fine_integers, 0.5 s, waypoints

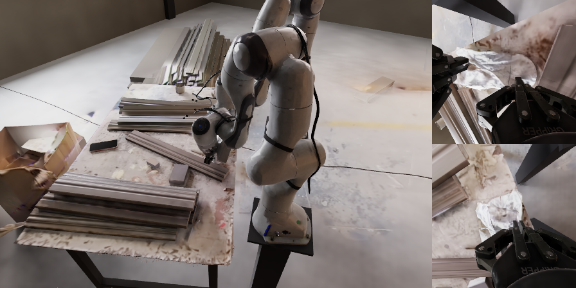R 245 -69 75, -5 -11 -99, -96 29 1, 8. L 302 20 20, -2 -46 -89, 13 88 -46, 0. Camera 79 893 901, 17 -73 -66, -97 -23 0
24524,-6914,7457,18080,-24437,873,832,30176,1960,1951,2106,30326,-7465,0

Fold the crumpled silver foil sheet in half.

23251,-6235,4223,17887,-25455,410,26,30519,1857,566,2544,30352,-7502,1
